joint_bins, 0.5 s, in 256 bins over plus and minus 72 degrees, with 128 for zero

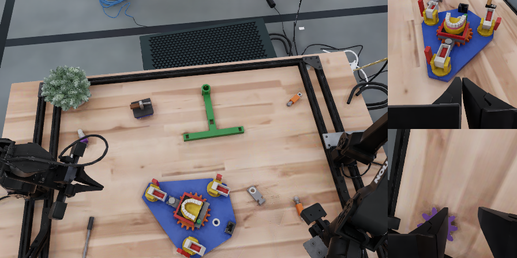R joints 57 88 51 -42 -7 37, -249 -312 65, -23 1 -97, 92 33 -21, 28. L joints -11 27 27 -35 2 1, -54 238 165, -20 -77 -60, -97 25 1, 0. Camera -247 8 884, 41 -3 -91, -10 -99 -2

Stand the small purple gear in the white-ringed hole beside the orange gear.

127 126 130 120 113 124 93 128 128 128 128 128 128 0
